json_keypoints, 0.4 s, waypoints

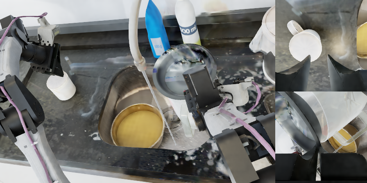R 385 -7 101, 72 25 -65, -61 -21 -76, 2. L 454 455 133, 47 -9 -88, -18 -98 1, 34. Camera -124 -194 847, 53 36 -77, 21 -93 -29
{"right": {"points": [298.4, -36.5, 178.6, 391.8, -4.4, 109.6, 378.2, -9.2, 92.6]}, "left": {"points": [397.7, 465.8, 238.6, 449.2, 427.9, 133.5, 458.9, 481.2, 133.0]}}

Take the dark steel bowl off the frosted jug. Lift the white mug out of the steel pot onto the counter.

{"right": {"points": [299.5, -35.1, 188.9, 393.8, -1.8, 121.8, 382.1, -6.0, 106.2]}, "left": {"points": [397.7, 465.8, 238.6, 449.3, 428.0, 133.5, 458.9, 481.2, 133.0]}}
